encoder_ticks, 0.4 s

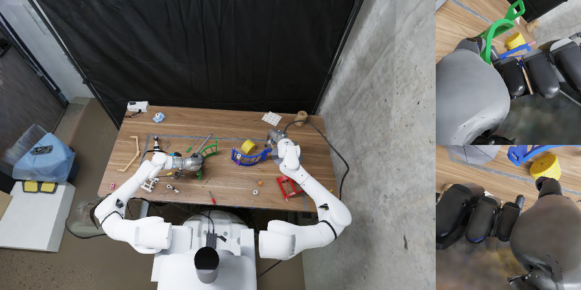R joints -24 -70 -34 -127 -14 -48 41, 587 -266 240, 0 3 -100, -93 36 1, 29, tips -72 -144 230, -70 -182 231, -31 -138 134, -12 -143 127, 7 -146 125. L joints 34 62 40 -106 134 -13 47, 538 121 139, 91 -24 -33, -26 -97 0, 7, tips -47 161 216, -48 177 217, -18 147 127, 0 153 117, 17 159 112. Camera -125 -11 1378, 51 2 -86, 5 -100 1
1776,1249,1666,605,1885,1502,2515,29,-72,-144,230,-70,-182,231,-31,-138,134,-12,-143,127,7,-146,125,2434,2753,2505,842,3577,1902,2582,7,-47,161,216,-48,177,217,-18,147,127,0,153,117,17,159,112

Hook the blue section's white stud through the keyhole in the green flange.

2003,1358,1365,605,1550,1448,2781,31,-72,-144,230,-70,-182,231,-31,-138,134,-12,-143,127,7,-146,125,2432,2751,2503,841,3574,1910,2583,0,-47,161,216,-47,176,217,-18,147,127,0,153,117,17,159,112
